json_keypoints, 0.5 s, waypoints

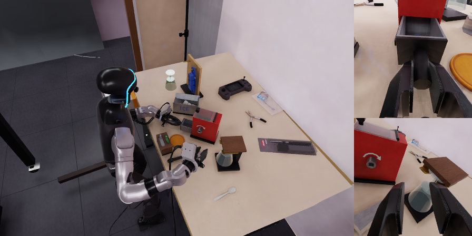R 296 -236 191, 83 53 -19, 56 -76 34, 30. L 299 48 33, 72 -67 -19, -68 -74 3, 17. Camera 29 -636 965, 23 60 -77, 93 -36 0
{"right": {"points": [196.4, -298.7, 213.6, 281.7, -216.6, 181.9, 309.9, -254.6, 199.2]}, "left": {"points": [212.8, 128.7, 55.7, 286.6, 34.8, 33.4, 311.6, 62.1, 32.1]}}

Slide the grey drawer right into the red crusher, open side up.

{"right": {"points": [196.5, -298.8, 213.5, 281.7, -216.5, 181.9, 310.0, -254.7, 199.1]}, "left": {"points": [224.3, 115.8, 54.7, 304.3, 28.9, 31.1, 317.7, 43.7, 30.5]}}
